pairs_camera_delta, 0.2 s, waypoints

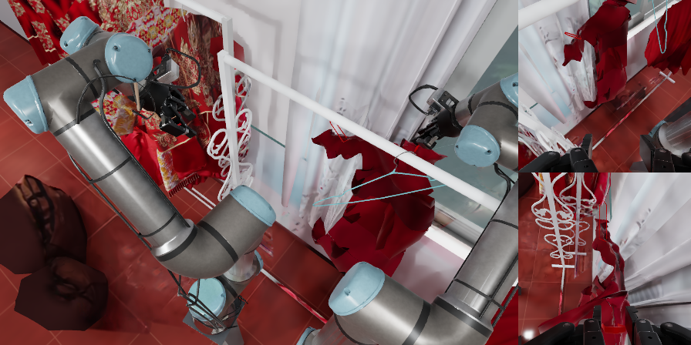R 454 -100 933, -17 19 97, 63 -73 25, 29. L -171 -119 832, 50 42 75, 13 83 -55, 54. Camera 2360, 0 -55 -83

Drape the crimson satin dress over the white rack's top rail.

R: position x=-16 y=-14 z=+3 rotation rx=+0.8 ry=-0.9 rz=+0.6 grip=-29 | L: position x=-20 y=-5 z=+0 rotation rx=+0.2 ry=-0.5 rz=+0.0 grip=+1
